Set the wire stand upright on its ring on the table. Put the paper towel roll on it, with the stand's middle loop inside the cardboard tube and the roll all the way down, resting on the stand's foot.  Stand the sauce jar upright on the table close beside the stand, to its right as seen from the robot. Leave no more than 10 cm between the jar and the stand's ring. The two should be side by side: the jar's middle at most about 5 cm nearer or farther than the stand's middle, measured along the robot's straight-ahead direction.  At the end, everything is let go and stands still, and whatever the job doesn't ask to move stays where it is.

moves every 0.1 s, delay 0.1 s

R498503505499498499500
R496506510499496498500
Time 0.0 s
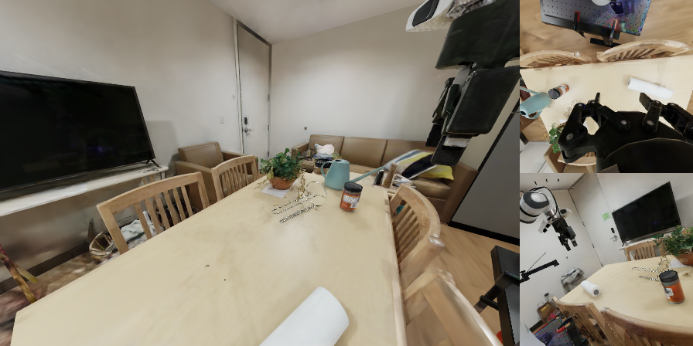C522 R568519305508599507435511425088e664426241

R492514522498490495500
R487519534497486493500
R486519536497486494500
R483522541496485493500
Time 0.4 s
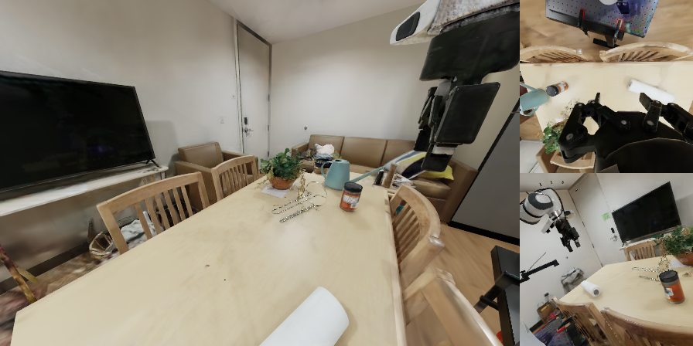C522 R567523309511599506441512420088e660426245

R482523543495484492500
R483521542496484492500
R482523543495484492500
R482523544495483491500
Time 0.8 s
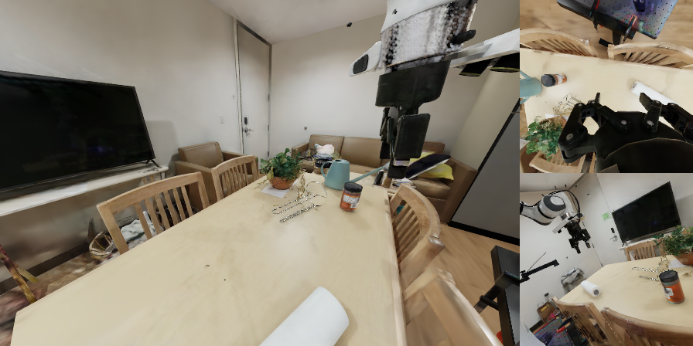C522 R563529319517598505454512412088e650425256

R484521542495483491500
R484522542496483491500
R485523543496483490500
R486522541496484490500
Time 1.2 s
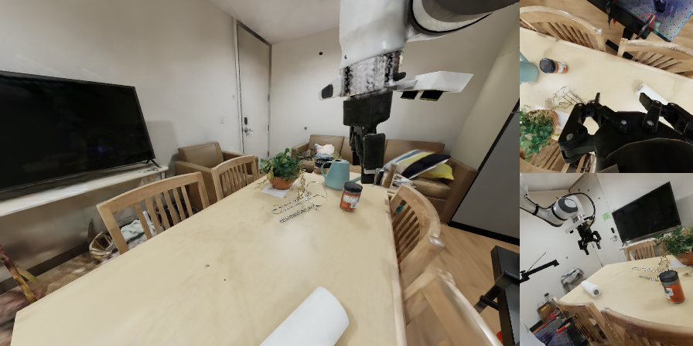C522 R559537330523597504470512405088e639428268

R485524541496483490500
R485525542496483490500
R485525541497484490500
R485526542498484489500
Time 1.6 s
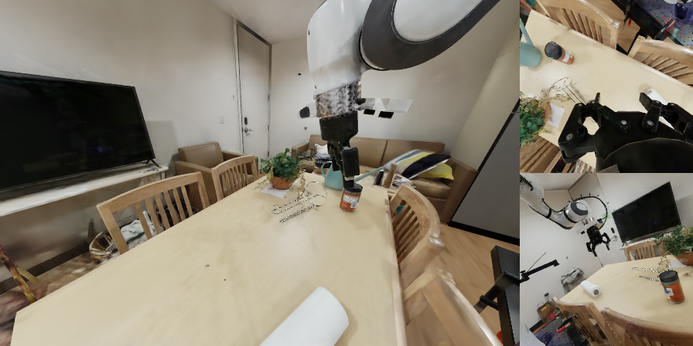C522 R555544340530595506486511402088e629434278

R485527543498483489500
R485526542498484490500
R485527542498484490500
R484528542499484489500
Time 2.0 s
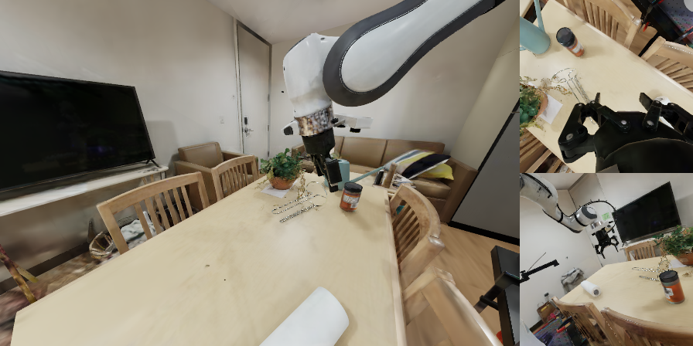C522 R551553351537592510503510401088e620442287

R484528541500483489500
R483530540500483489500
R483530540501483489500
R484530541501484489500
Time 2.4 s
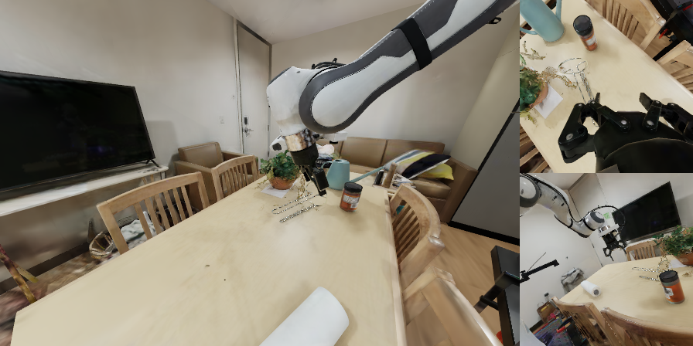C522 R547562362543589516520509402088e612452294

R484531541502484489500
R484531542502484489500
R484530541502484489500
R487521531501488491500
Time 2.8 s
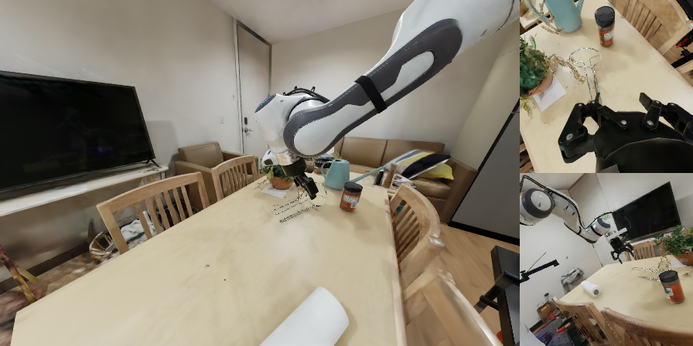C522 R543572373547585525535508407088e605463299

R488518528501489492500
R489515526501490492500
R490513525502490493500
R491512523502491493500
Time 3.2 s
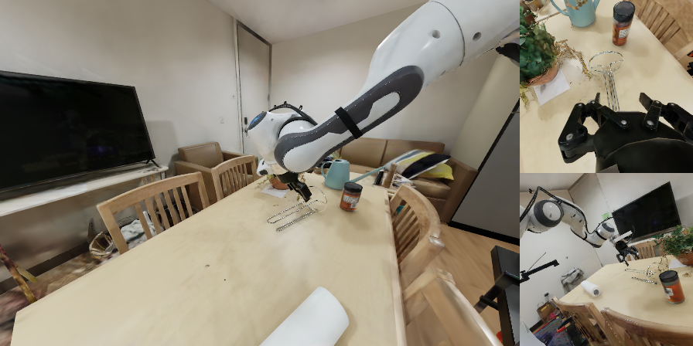C522 R540578380549582530546506411088e600473301

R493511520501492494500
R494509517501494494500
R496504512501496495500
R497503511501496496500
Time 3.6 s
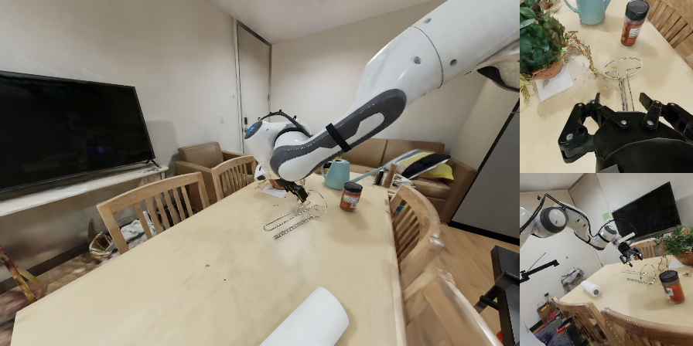C522 R538582384549580534551505414088e598480302

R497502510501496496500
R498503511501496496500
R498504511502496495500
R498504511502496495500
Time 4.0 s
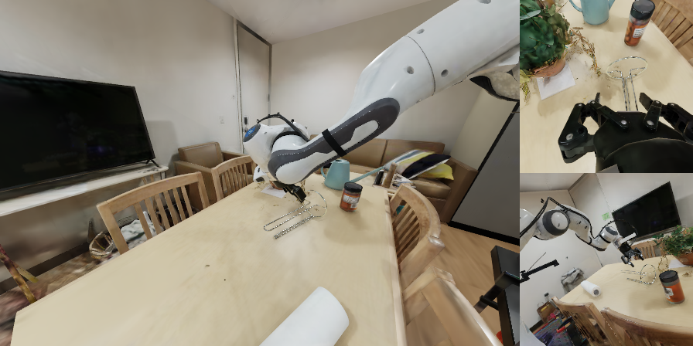C522 R537584386550579535554504416088e597483302

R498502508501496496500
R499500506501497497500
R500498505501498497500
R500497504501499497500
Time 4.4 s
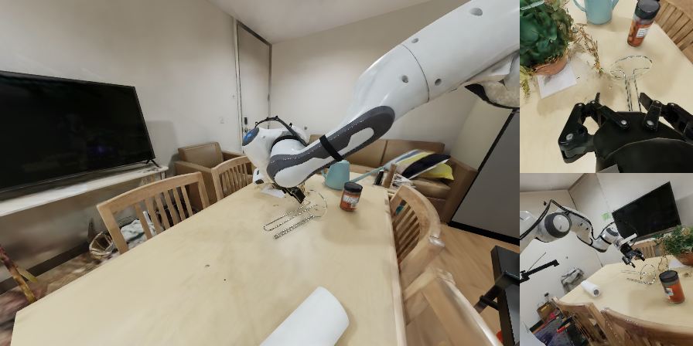C522 R537585387550579537556504417088e596486303

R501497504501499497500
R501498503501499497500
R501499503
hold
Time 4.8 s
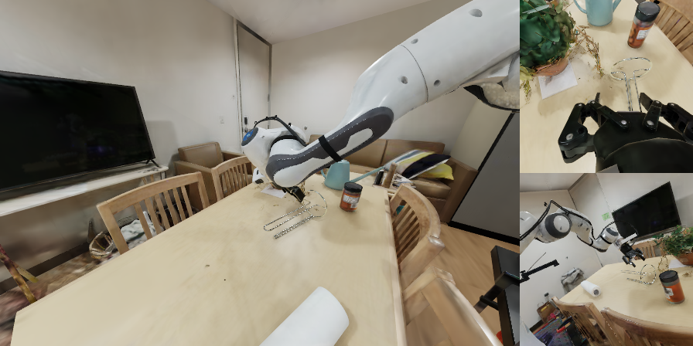C522 R537585388551578537556503417088e595486302

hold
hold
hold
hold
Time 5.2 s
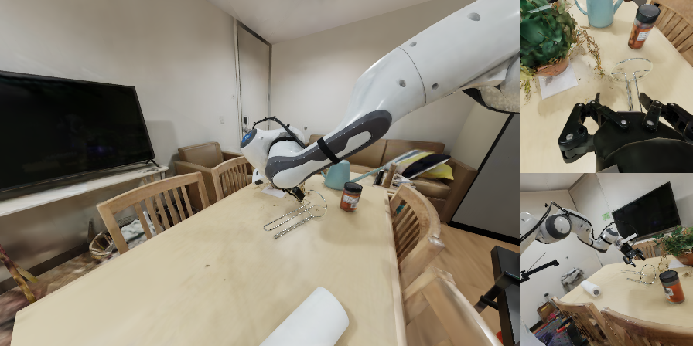C522 R537585389551577538556503418088e595487302

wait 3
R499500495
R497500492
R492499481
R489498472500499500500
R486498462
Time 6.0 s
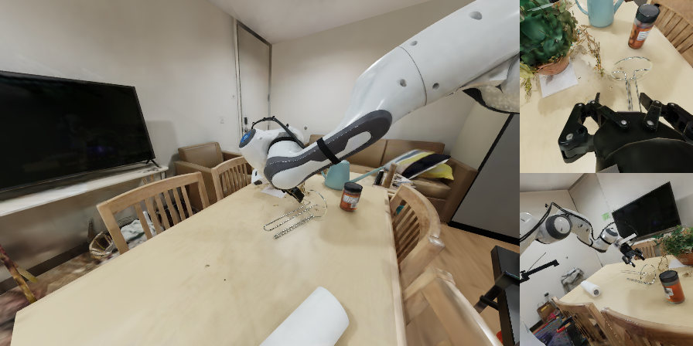C522 R535585387551577539557503418088e594487301

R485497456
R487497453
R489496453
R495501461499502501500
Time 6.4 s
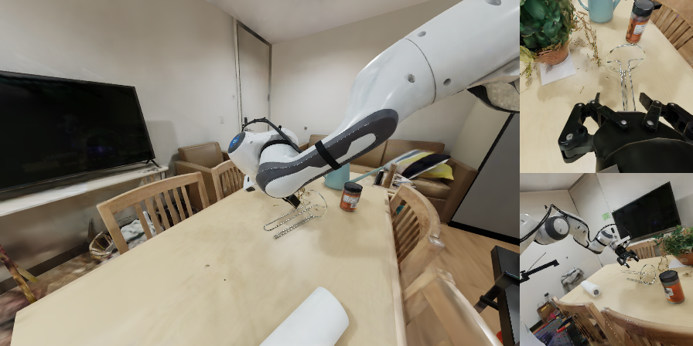C522 R529585377551576540559503420088e592487297

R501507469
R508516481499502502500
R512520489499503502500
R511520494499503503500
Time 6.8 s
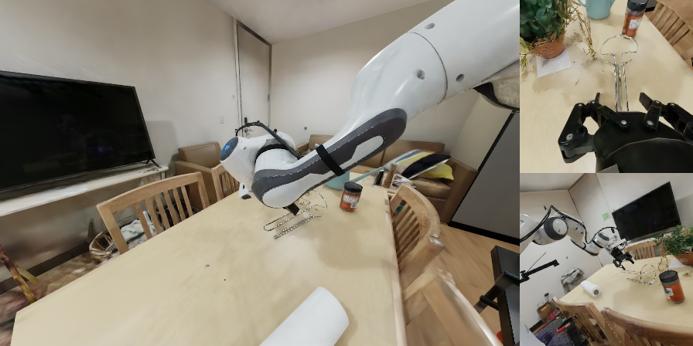C522 R527587370552575540560502420088e590486295

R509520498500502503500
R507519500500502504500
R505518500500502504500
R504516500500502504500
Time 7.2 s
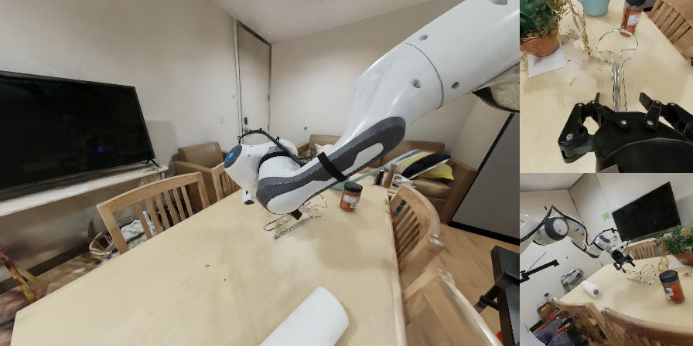C522 R530592370553575539559501419088e590487295

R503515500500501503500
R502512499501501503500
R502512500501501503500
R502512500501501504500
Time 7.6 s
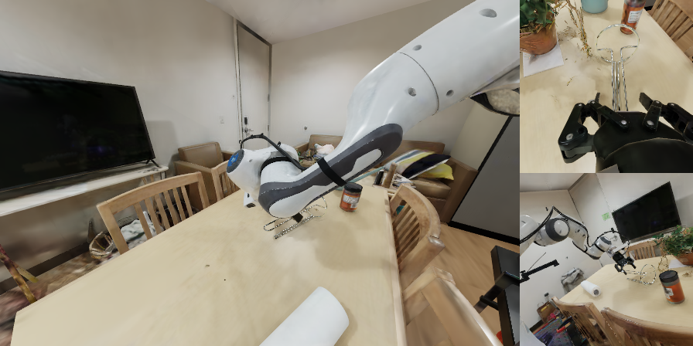C522 R531595370553576539559500419088e590488296

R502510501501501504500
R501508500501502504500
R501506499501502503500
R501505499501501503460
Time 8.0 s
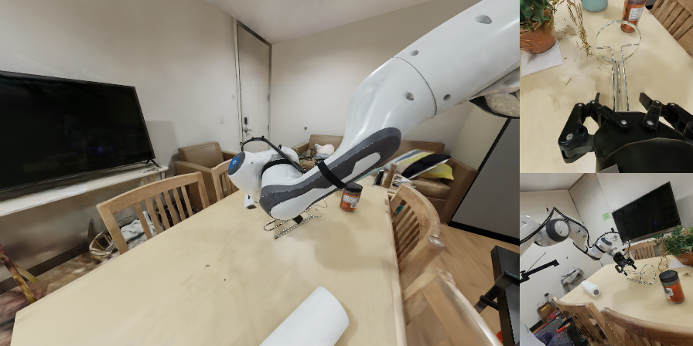C522 R531596370552576539559501419088e590489296

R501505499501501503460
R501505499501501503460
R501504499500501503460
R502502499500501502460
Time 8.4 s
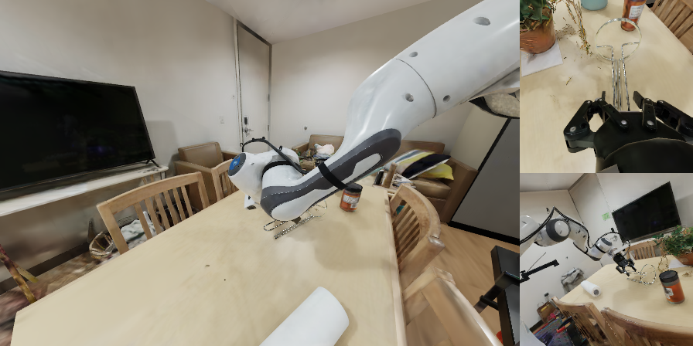C522 R531597370552576539559502419061e590489296

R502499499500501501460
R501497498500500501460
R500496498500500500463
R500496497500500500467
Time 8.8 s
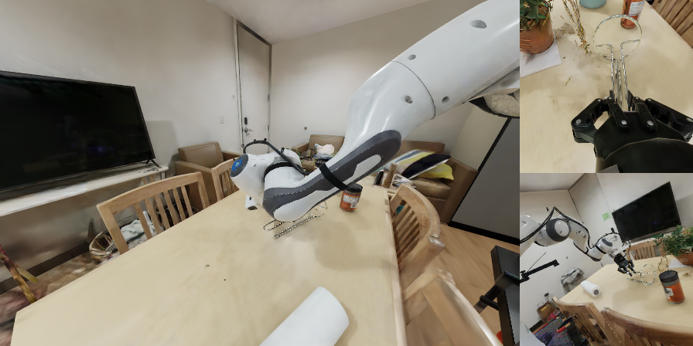C522 R531599370551577539558503419034e591489297

R500496498499500500467
R500496499500500500467
R500497500
R500498501
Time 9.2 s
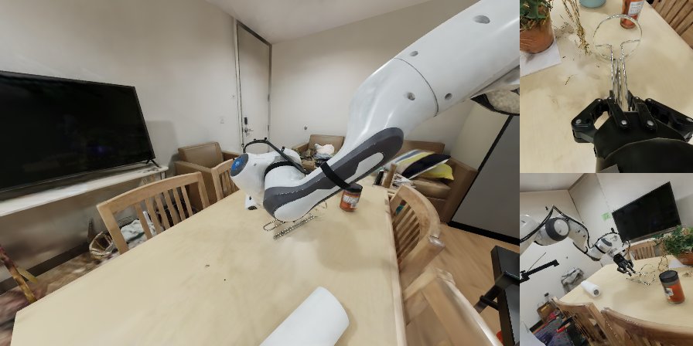C522 R531598370550577539558503419034e591488297

hold
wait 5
R500492500499501501490
R500483500498502502490
R501468500496504506490
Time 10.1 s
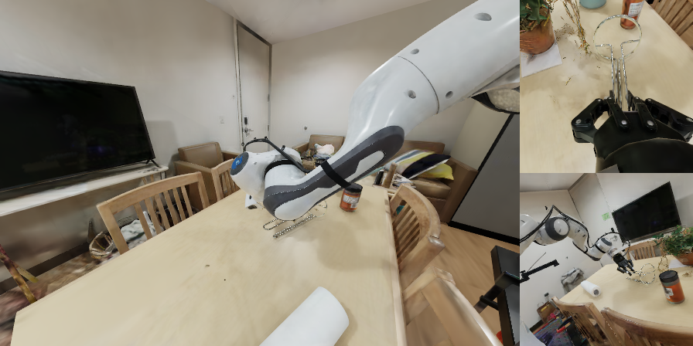C522 R531597370550577539558503419034e592486297

R504456499493507510490
R508457498491510516490
R510463497489512520490
R513471496488513522490
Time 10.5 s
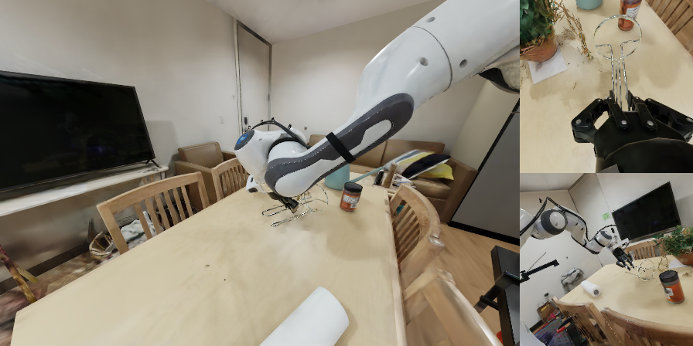C522 R530587372544583533552506415034e596478299

R515478495488514523490
R514481494489514524490
R513481493489514524490
R512481493490515524490
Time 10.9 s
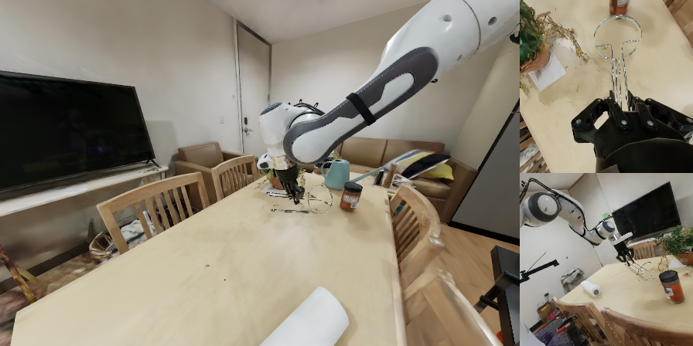C522 R534580374527594519539507408034e607466303

R512480493490515524490
R512480495492514524490
R513481496493514525490
R514482497494513525490
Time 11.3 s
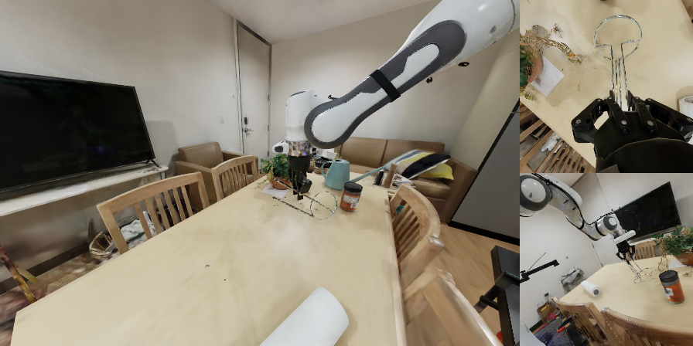C522 R537575374506599508523506403034e619456305

R515483498495512525490
R516484500496512525490
R517485501498512526490
R518486502500512526490
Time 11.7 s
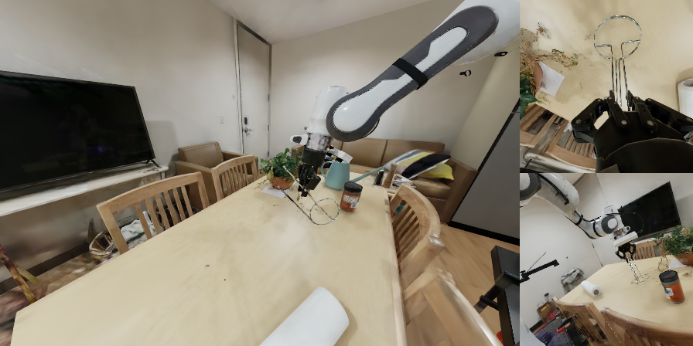C522 R540572373482598503508505400034e630449306

R520487504501513525490
R521488505502513525490
R521488507503514525490
R521489509503514525490
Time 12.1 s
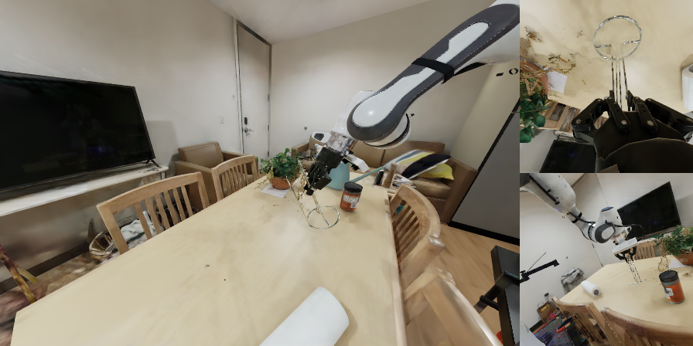C522 R545570373458591506494504400034e642446307

R521490511503515525490
R517494514503514524490
R514497517503514524490
R509502518503512522490
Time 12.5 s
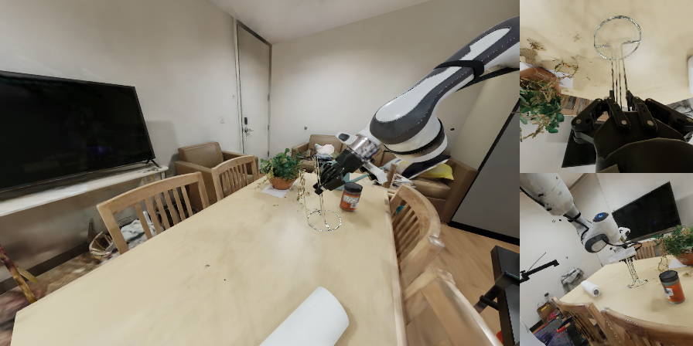C522 R552568371441580514481503402034e659449312

R504506519502511519490
R499505519502508514490
R496505519502506510490
R495504518502505507490
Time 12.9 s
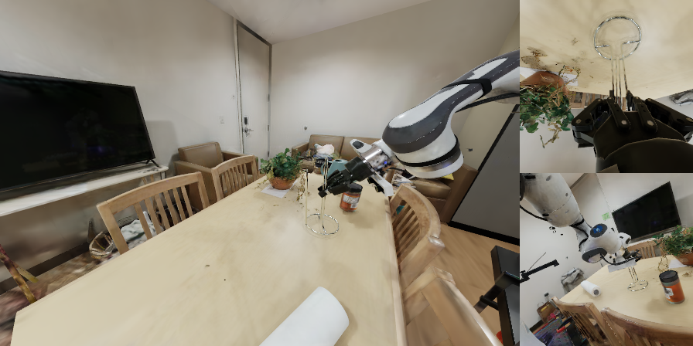C522 R555571371432570520472501404034e673460320

R497504518502504505490
R498504519502504504490
R500504519503504503490
R501506520503504503490
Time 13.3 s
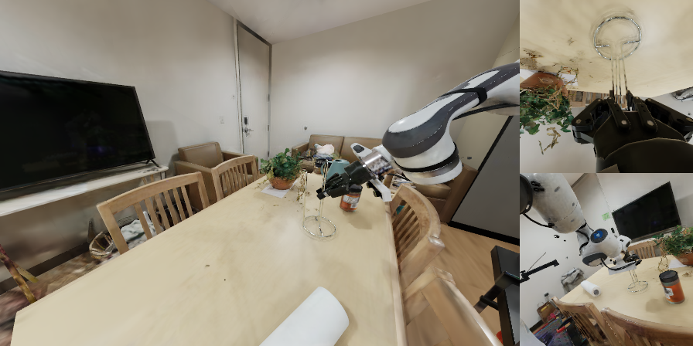C522 R554573371430568521470499404034e675466323

R501508520503503502490
R502507519502503502490
R502506519502503501490
R503504520502503501490
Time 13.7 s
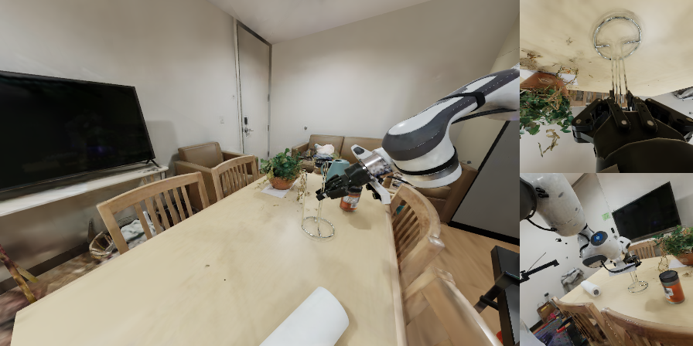C522 R554574371429567522470499405034e676468324

R503503521502503501490
R503503521502503500490
R503503521502503500490
R502503519
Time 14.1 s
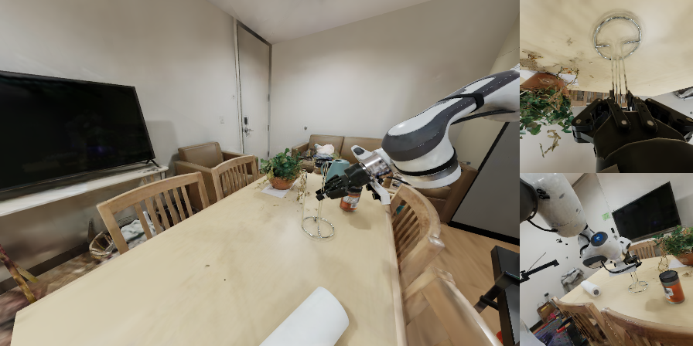C522 R554574372429566523469500405034e676469325

R500503514
R498502508
R497502502
R497501499
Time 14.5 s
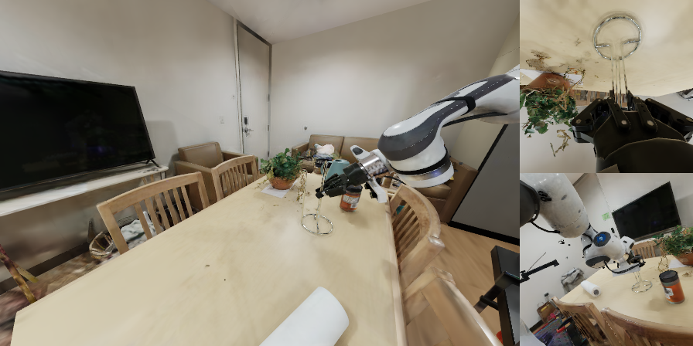C522 R555575376429566525467501406034e676471325

R498500498
hold
hold
R502500500
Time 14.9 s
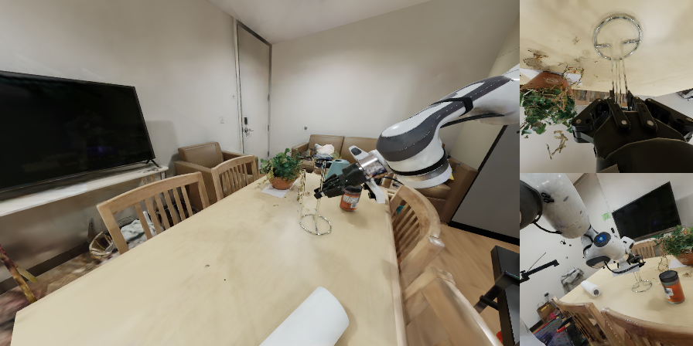C522 R554575376429566525467501405034e675471326

R503500500
R502499500
R502499500
R502499500
R502499500500500500540
R502499499500500500540
R502499499500500500540
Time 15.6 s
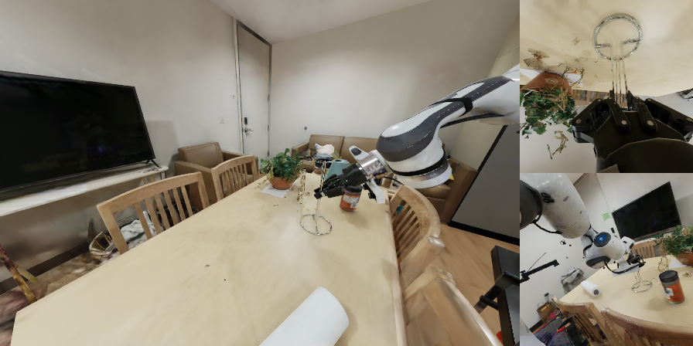C522 R554575376429566525467501406038e675471326

R501499499500500500540
R501500498500500500537
R501500498500500500528
R501500498499500500519
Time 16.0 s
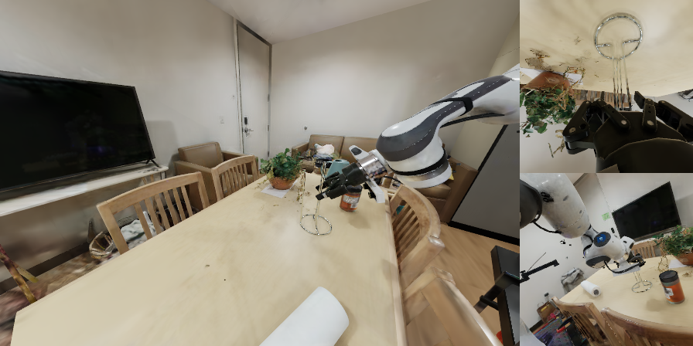C522 R554575377429566526467501406074e675471326

R501500498499500500510
R501500498
R501500497
R501500497
R501500497
R500500498
hold
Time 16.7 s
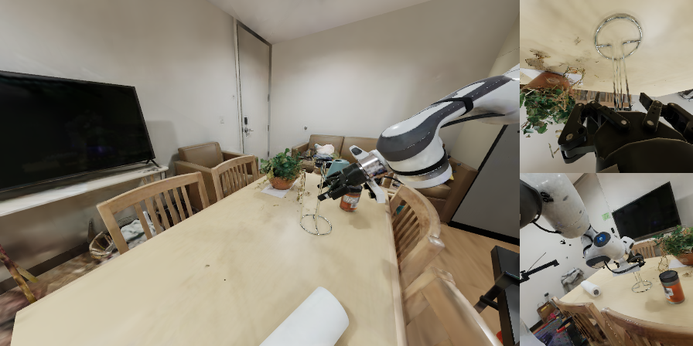C522 R555575376429566526467501406089e676471326

hold
R504493497
R509487496
R518477490498501499500
